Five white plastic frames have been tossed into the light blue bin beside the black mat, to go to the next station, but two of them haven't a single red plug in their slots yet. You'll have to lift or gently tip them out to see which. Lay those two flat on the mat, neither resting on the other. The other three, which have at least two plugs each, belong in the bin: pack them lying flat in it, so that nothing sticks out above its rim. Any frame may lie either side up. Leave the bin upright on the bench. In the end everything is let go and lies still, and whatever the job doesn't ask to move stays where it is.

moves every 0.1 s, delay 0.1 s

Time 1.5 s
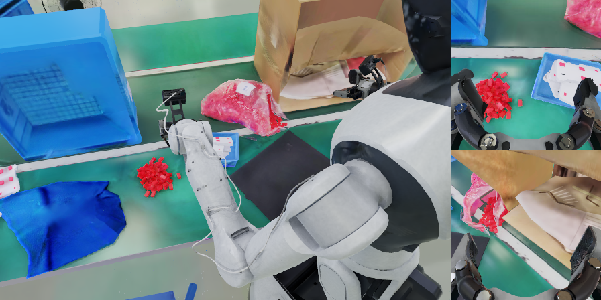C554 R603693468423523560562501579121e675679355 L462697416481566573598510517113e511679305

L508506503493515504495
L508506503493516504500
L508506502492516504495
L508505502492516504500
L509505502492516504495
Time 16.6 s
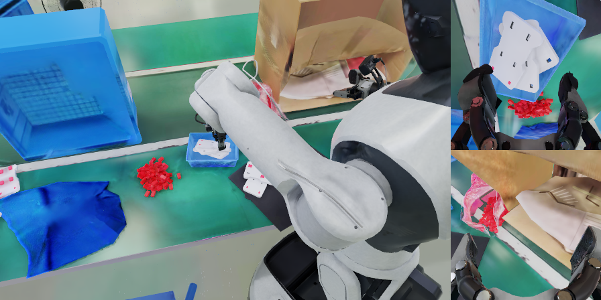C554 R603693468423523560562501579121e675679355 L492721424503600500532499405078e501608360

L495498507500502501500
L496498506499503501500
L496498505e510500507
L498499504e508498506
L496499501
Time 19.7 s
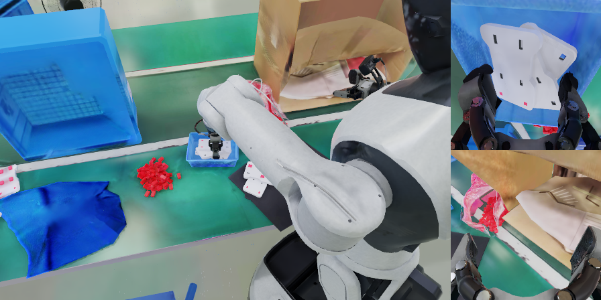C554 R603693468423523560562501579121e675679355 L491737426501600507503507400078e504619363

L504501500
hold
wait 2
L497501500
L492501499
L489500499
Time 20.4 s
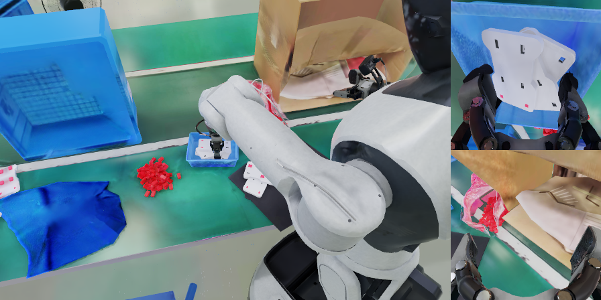C554 R603693468423523560562501579121e675679355 L492737427502600507503507400078e504619363

L487500498
L491501499
L491501499
L491501499
L491501499
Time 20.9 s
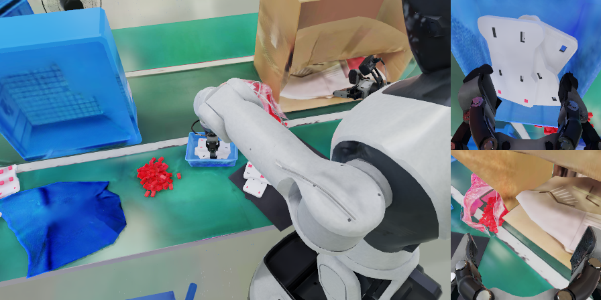C554 R603693468423523560562501579121e675679355 L487737427502600507503507400078e504621362

L491501499
L491501499
L494501499
L496501499
L498500499
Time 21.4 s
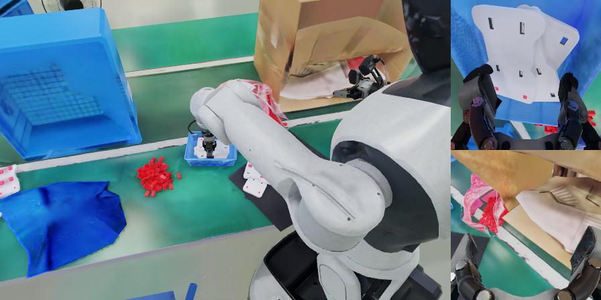C554 R603693468423523560562501579121e675679355 L485738427502600507503507400078e503621362

L498500499
L498500499
L498500499
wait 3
L501496499501501500500
L503492499502503500500
L500490502503502500500
L497490505504501500500
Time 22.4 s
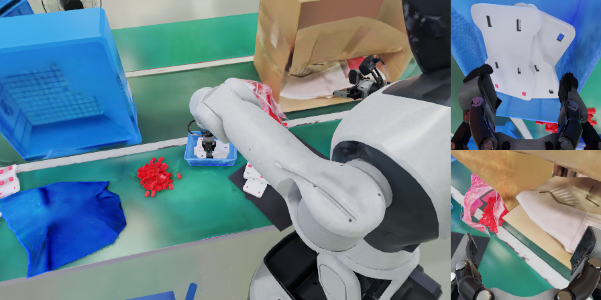C554 R603693468423523560562501579121e675679355 L485735427501599510501510401078e502619361

L492494505504500500500
L490498504503500500500
L491500504
L493503502
L495505501
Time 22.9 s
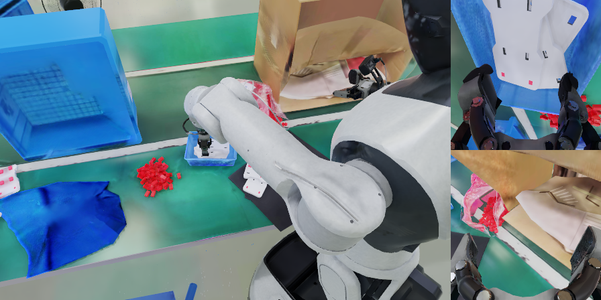C554 R603693468423523560562501579121e675679355 L480734428501599514501514401078e501619360

L498505501
L500506501
L500507501
L500507500
L501506498
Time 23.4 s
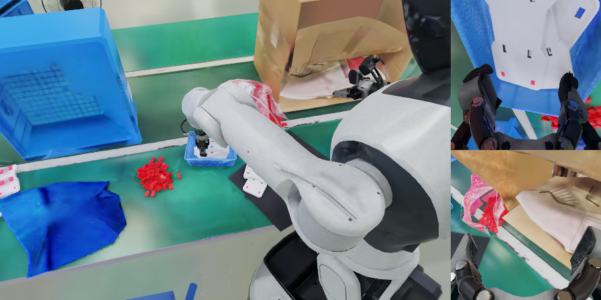C554 R603693468423523560562501579121e675679355 L479736429501599514501514401078e502622361

L502504498
hold
hold
hold
L501503500
L500505500
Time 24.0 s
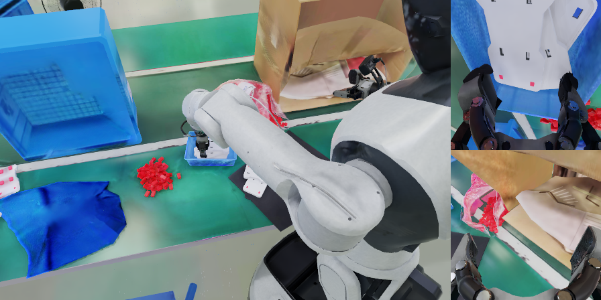C554 R603693468423523560562501579121e675679355 L479737429501599514501514401078e502623361

L499506500
L498506500
L499503500
hold
hold
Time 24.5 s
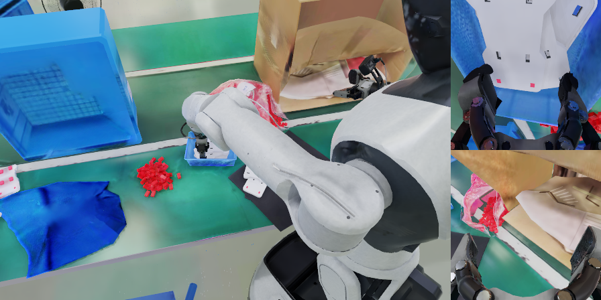C554 R603693468423523560562501579121e675679355 L479739428501599514501514401078e503625361

hold
L509496501498501500500
L517492501495501500500
L523493502494501500500
L524496502495501500500
L525498501495501500500
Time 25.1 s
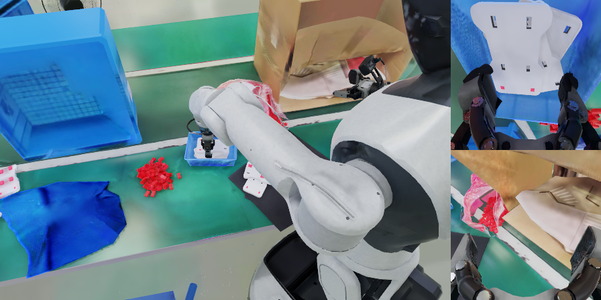C554 R603693468423523560562501579121e675679355 L487738428501600506499506400078e506624363

L524498501494502500500
L515504502496501499500
L505510503
L499510500
L500507499
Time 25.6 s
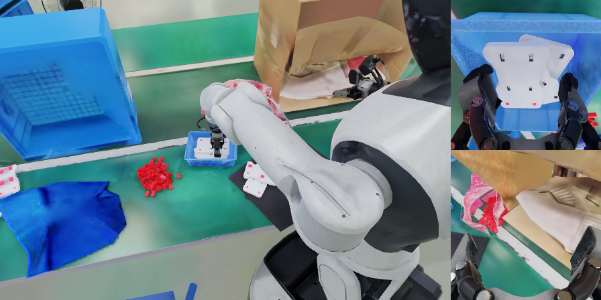C554 R603693468423523560562501579121e675679355 L493740429502600501498501400078e510627366

L500503500500500500477
L500501501500500500477
L500501500500500500464
L501503497499500500475
L501503496499500500482e505500503
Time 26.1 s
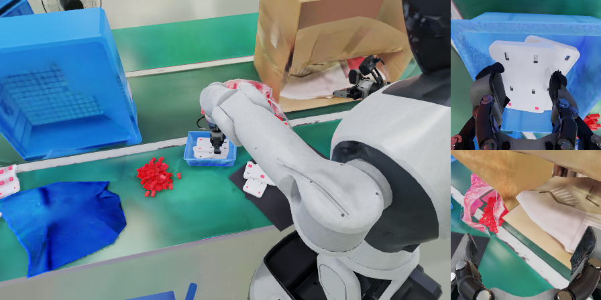C554 R603693468423523560562501579121e675679355 L492739431501600502498502400052e511627366

L502504496499500500485
L501498496499501501486
L502492496499501500488
L502474497499500499492
L500458500
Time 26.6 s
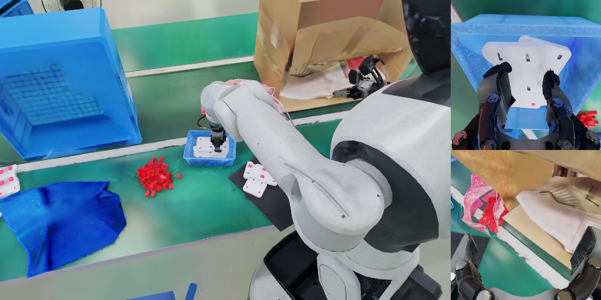C554 R603693468423523560562501579121e675679355 L493735429502600500498500400036e511623367

L498470502
L499490501
L501501498
hold
hold
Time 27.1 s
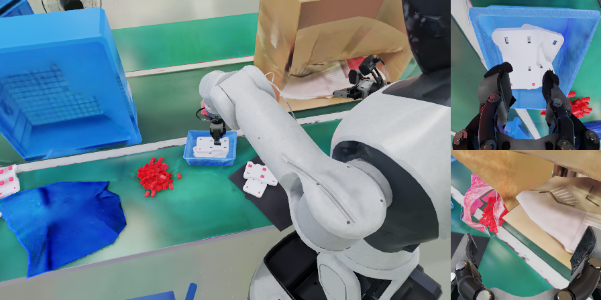C554 R603693468423523560562501579121e675679355 L493728430501600501498501400036e508614366

L486499503506505501500
L472499507512510503500
L464498505514511504500
L465499505514511503500
L466500504513511503500
L467501505513511504500
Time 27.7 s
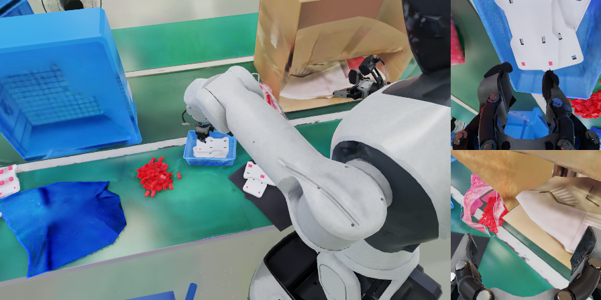C554 R603693468423523560562501579121e675679355 L477726435498596526476525406036e502614361

L478515501507507502500
L487528498e495532496
L495526499e498528497
L499517500
L500509501
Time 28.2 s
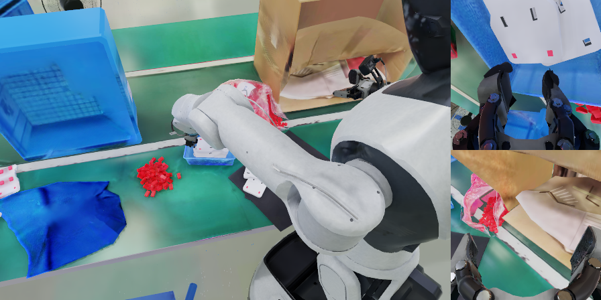C554 R603693468423523560562501579121e675679355 L471735435498595532470530409036e499622359

L501506501
L504503500
L506501499
L508500496
L508499493
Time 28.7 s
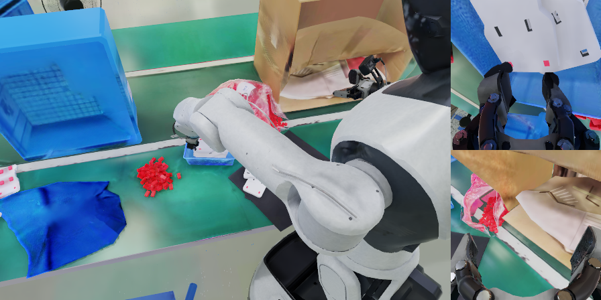C554 R603693468423523560562501579121e675679355 L473737433498595532470530410036e499622358

L507499491
L507500490
L505499494
L503499497
L503490499497494499506
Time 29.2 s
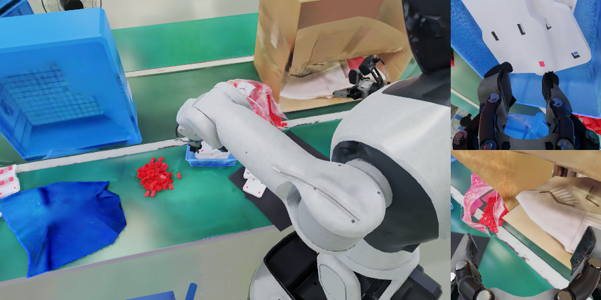C554 R603693468423523560562501579121e675679355 L475736430498595531472529408037e499618358

L503481499493487498506
L509482503491486497516
L514489503491487497513
L515494503492488498520
L513496502494490498514
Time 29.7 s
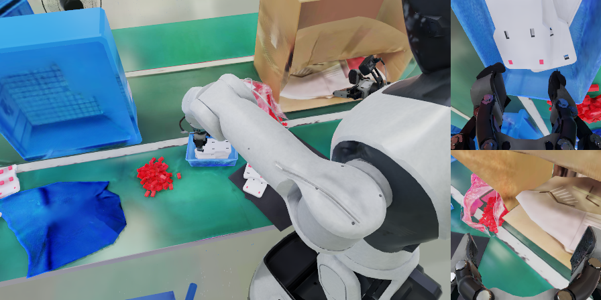C554 R603693468423523560562501579121e675679355 L479731429497599515495515401058e501616360

L511497502495492498508
L505498502497496499500
L504498503498496500513
L506498500497494499513
L508498501496494499508
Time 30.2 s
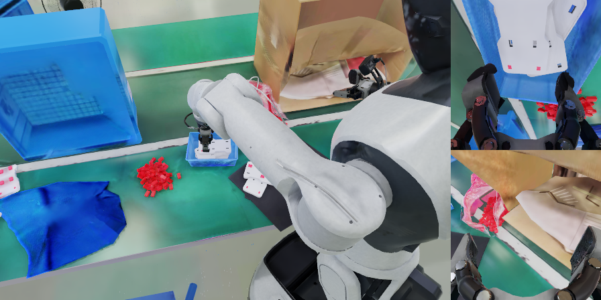C554 R603693468423523560562501579121e675679355 L483730429498600507508507401077e504618363

L507498501496494499500
L506498502497496499500
L503499502
L501500502
hold
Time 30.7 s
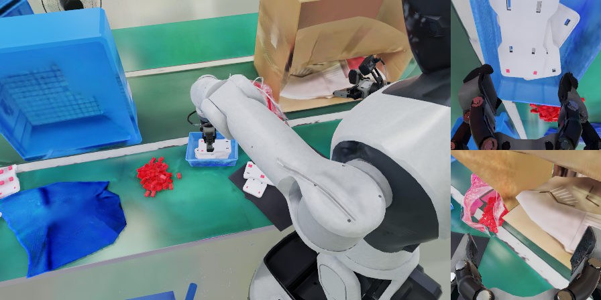C554 R603693468423523560562501579121e675679355 L484730429499600503513503401078e505619364

hold
hold
L490505497500505505516
L480510494500508509516
L482511491500507508510
L490513496500504504500
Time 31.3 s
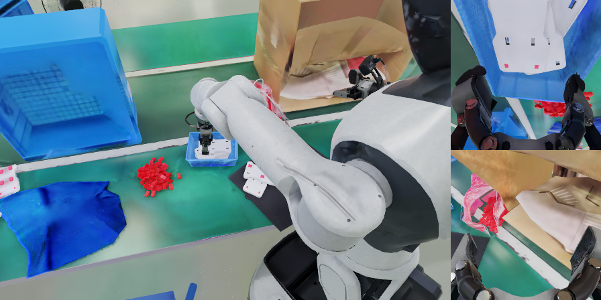C554 R603693468423523560562501579121e675679355 L479733428490599504504505400093e506621364

L494514499
L496512501
L497510500
L498508501
L498508501
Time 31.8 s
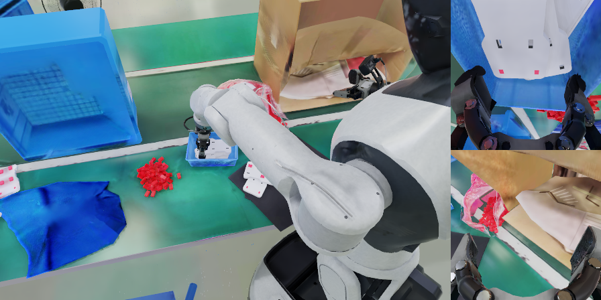C554 R603693468423523560562501579121e675679355 L477738428490599504503504400094e507626364

L499505501
L499505499
L499506499
L499505499
L499504499498500500500
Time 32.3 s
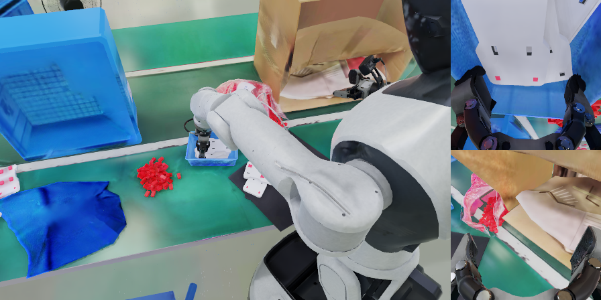C554 R603693468423523560562501579121e675679355 L477741428490599504503504400094e508630364

L499503499496500500500e512512504
L499503499e510508504
L498501500
L498500499
hold
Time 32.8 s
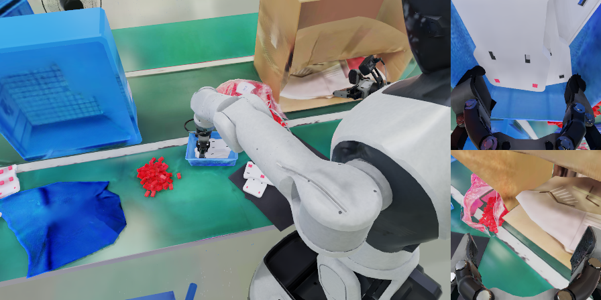C554 R603693468423523560562501579121e675679355 L477742428490599501503501400094e511631365

hold
L499493500504507501494
L498485501508514500494
L495484502508515500479
L493490505508515500482
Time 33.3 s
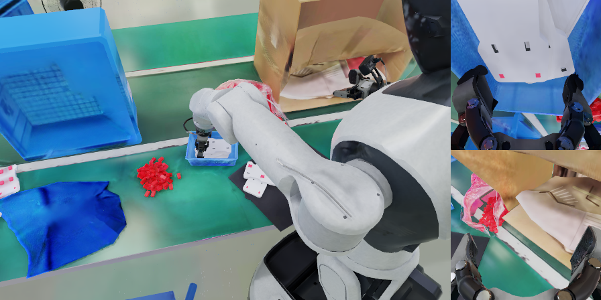C554 R603693468423523560562501579121e675679355 L477737430490599512487511401082e507624364

L493495505507516500473
L491495506508515500482
L491494507508515500473
L491495506508515500481
L494501504505508500491
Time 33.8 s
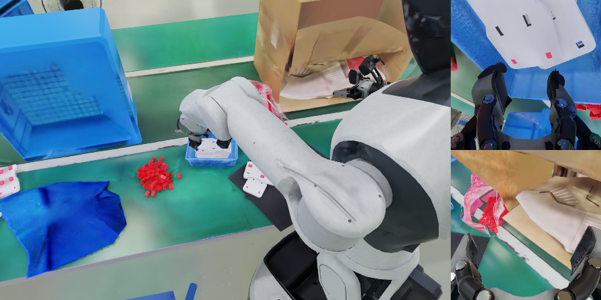C554 R603693468423523560562501579121e675679355 L474734434496595530459526412040e504619362

L496508499
L500509500500497499500
L501506501500495498500
L503502502499492497500
L503501501498488496500
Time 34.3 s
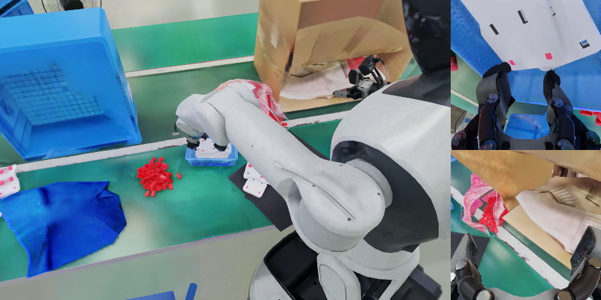C554 R603693468423523560562501579121e675679355 L473737434497596529465526410039e503622361

L503500501497486496507
L503500500496486496507
L503499500496488496511e498506498
L503499499497489497508e497505497
L502500499498491498510
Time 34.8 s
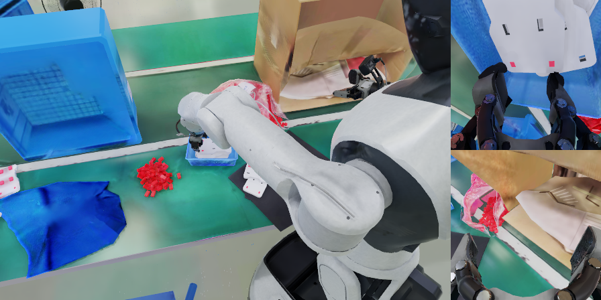C554 R603693468423523560562501579121e675679355 L474737433497598521490521403052e503625361

L503501498498493498507
L502500499499496499500
L502498500
L503491499497496499500
L504484498494492499500
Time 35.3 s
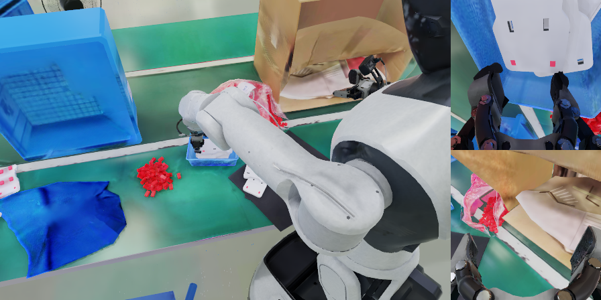C554 R603693468423523560562501579121e675679355 L474736431497599515501515401058e503624361

L509486499494492499511
L513491498494493499511
L513496496495494499507
L508497499498497500500
L506498498498497500510
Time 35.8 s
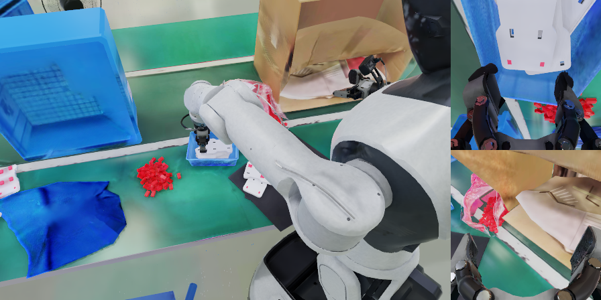C554 R603693468423523560562501579121e675679355 L478733429497600507511508401069e504622363

L507498497497497499510
L508498498497497499506
L507497499498496500500
L507497499498497500500
L508498498498497499500
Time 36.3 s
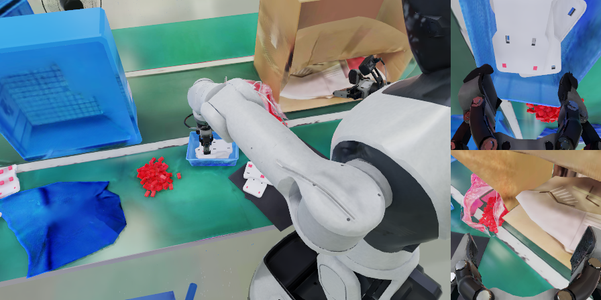C554 R603693468423523560562501579121e675679355 L481732427498600502518502402078e506621364

L505499499e507497505
L502499500e506497504
L498499500
hold
hold
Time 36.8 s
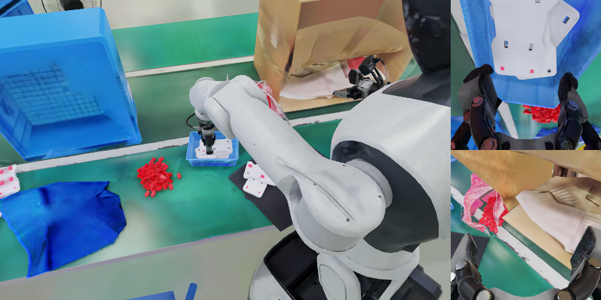C554 R603693468423523560562501579121e675679355 L483732427499600501519501402078e507620365

L496506501501506504514
L491513502502511507514
L492515500501510505511
L492512500501506503500
L491509502502504502500
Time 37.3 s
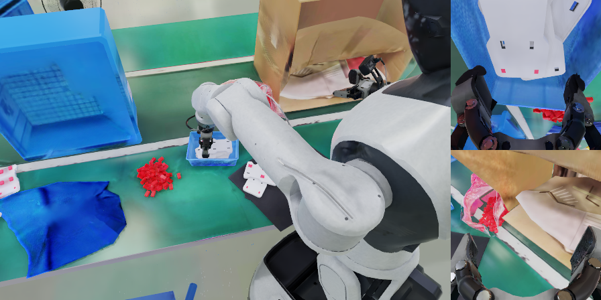C554 R603693468423523560562501579121e675679355 L478737428490599505505505400093e508623365

L495506501
L498505500
L498506502
L499506502
L500507500
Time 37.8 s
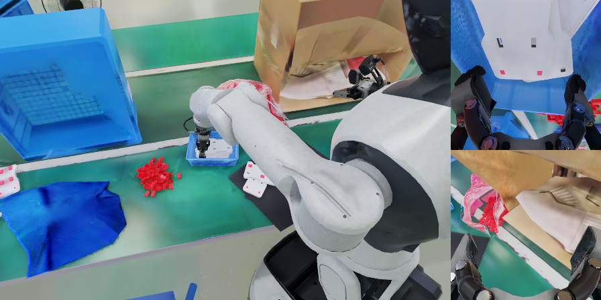C554 R603693468423523560562501579121e675679355 L477739429490599506504506400094e509628365

L501507500499500500500
L501506499497500500500
L501504499496500500500
L500502500
hold
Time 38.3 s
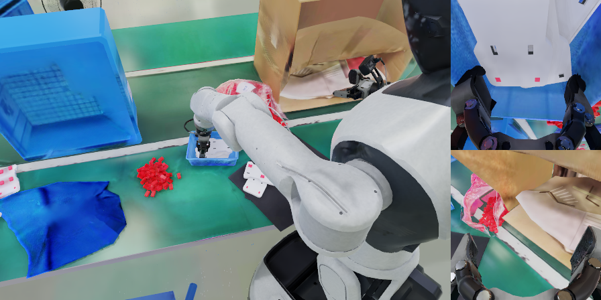C554 R603693468423523560562501579121e675679355 L477742428490599501504502400094e511633365

hold
hold
hold
L504498503498499499476
L508496506497497498476
L506499505499498499460
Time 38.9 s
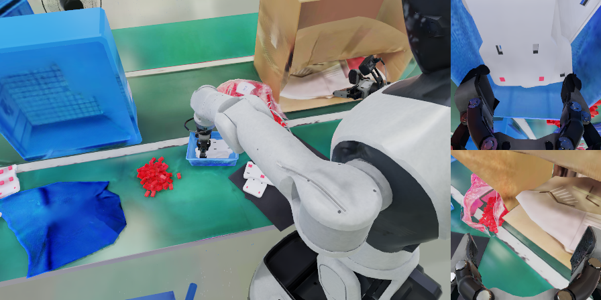C554 R603693468423523560562501579121e675679355 L479741430492600499507499400071e513635365

L501501502500499500472
L500501500500500500476
L500501499500500500476
L500495499500500500476
L500488498
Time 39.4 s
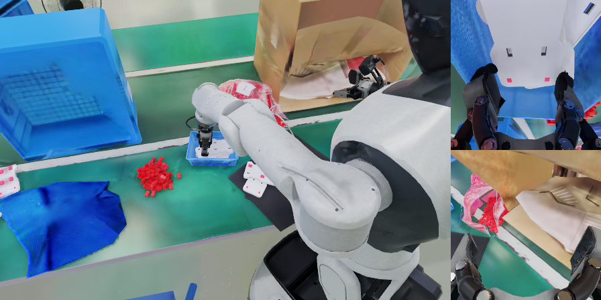C554 R603693468423523560562501579121e675679355 L479740429492600498507499400069e513634365

L500470497
L499455495
L499467498
L500487500
L502500499
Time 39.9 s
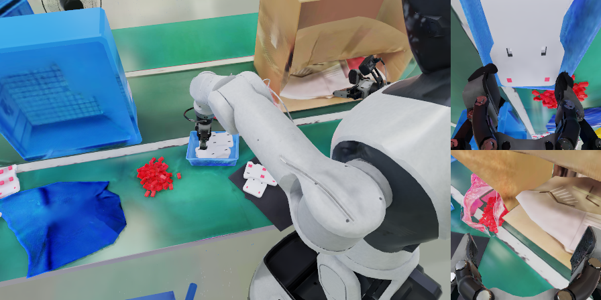C554 R603693468423523560562501579121e675679355 L479728428492600498507499400069e509617366

hold
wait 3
L511498494500502500490
L523496487500504500490
L531495483499505500490
L530495482499505500490
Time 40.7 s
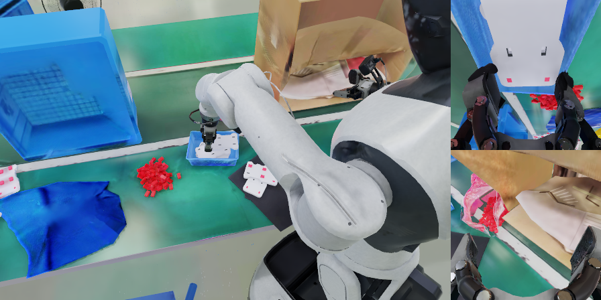C554 R603693468423523560562501579121e675679355 L488727423491600499502499400069e509609365

L530495482499505500490
L529495482499505500490
L529495483500505500490
L530496483500505500490
L531496482499505500490
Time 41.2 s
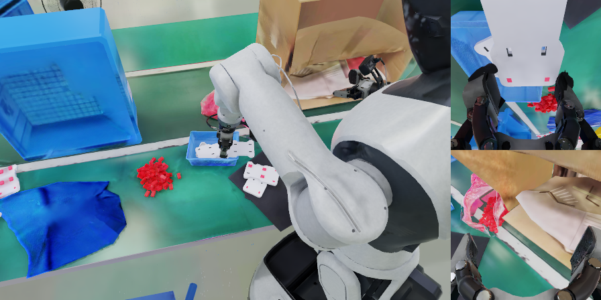C554 R603693468423523560562501579121e675679355 L501725416491600500495500400069e510600364

L531496482499505500490e500488496
L528500483499505500490e497494496
L527504484499505499490
L525512485499505500490
L523518487500505500490
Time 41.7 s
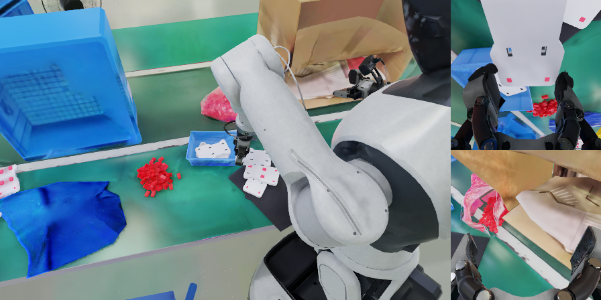C554 R603693468423523560562501579121e675679355 L516727408490600501486499401069e511598364

L522524486499505500490
L520525486499506500490e498522504
L513516490499504500490e494516501
L507512495
L501512499
